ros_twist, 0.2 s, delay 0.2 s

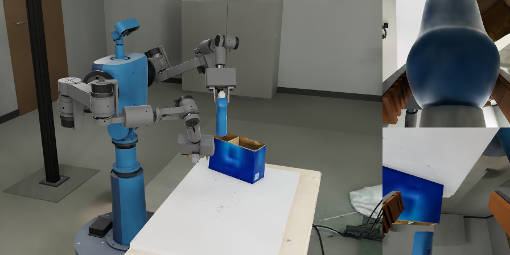R 419 -153 190, -13 63 -77, -98 -20 0, 68. L 432 131 351, 21 -49 -85, 92 39 0, 52. Camera 943 -1677 908, -32 88 -34, 94 34 0

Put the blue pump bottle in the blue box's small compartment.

right_twist: {linear: {x: 0.000, y: 0.000, z: 0.000}, angular: {x: 0.00, y: 0.00, z: 0.00}}
right_gripper: {position: 0.068}
left_twist: {linear: {x: 0.010, y: 0.033, z: -0.042}, angular: {x: -0.01, y: 0.00, z: 0.01}}
left_gripper: {position: 0.040}
